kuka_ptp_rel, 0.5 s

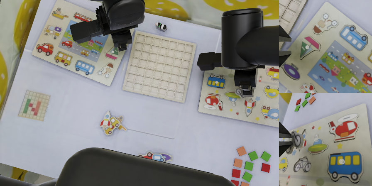R joints -104 -14 147 -95 -54 60 49, 354 -279 84, -33 -50 -80, 94 -9 -33, 6. L joints -96 24 -123 -87 -80 -61 -5, 405 152 73, -3 3 -100, 85 52 -1, 17. Camera 149 20 821, 15 4 -99, 26 -97 0

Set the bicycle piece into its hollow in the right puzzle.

R: PTP_REL {A1 12.38, A2 1.19, A3 -6.04, A4 16.76, A5 -0.26, A6 10.76, A7 -6.58}
R: GRIP(0.0)
L: GRIP(17.4)
